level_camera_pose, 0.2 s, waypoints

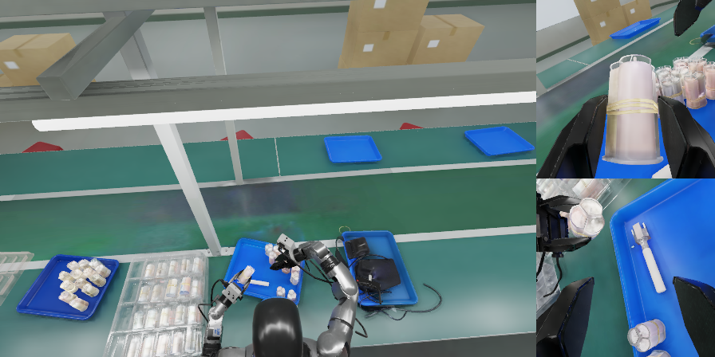R 3 935 392, -80 60 -4, 36 53 77, 54. L -112 961 357, 59 2 81, 76 32 -56, 35. Camera 1116, -2 74 67, 100 3 0
R501734348420560496536553577054 L472740339559502581576532444035

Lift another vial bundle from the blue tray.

R506736347428567519556538574055 L456738332548510587584523451020
